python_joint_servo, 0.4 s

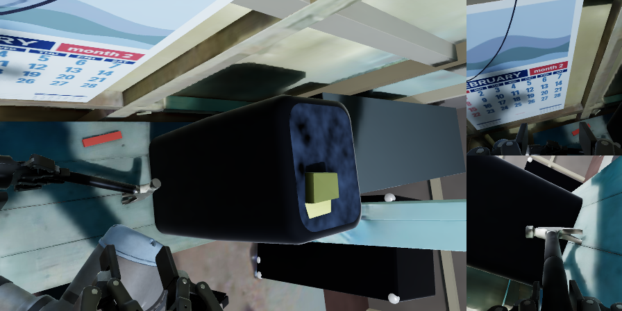R joints -39 -140 -75 -137 55 242, 501 -50 87, -8 -99 -11, -39 13 -91, 32. L joints -86 -63 -74 -85 80 9, 375 52 708, 73 -13 -67, -18 -98 -1, 54. Camera 429 209 1044, 10 -64 -76, -7 -76 64
right.servo_j([-0.687, -2.449, -1.302, -2.398, 0.968, 4.218])
right.gripper.move(0.032)
left.servo_j([-1.498, -1.106, -1.297, -1.485, 1.390, 0.165])
left.gripper.move(0.054)

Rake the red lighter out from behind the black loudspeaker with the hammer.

right.servo_j([-0.696, -2.474, -1.291, -2.354, 0.932, 3.790])
right.gripper.move(0.000)
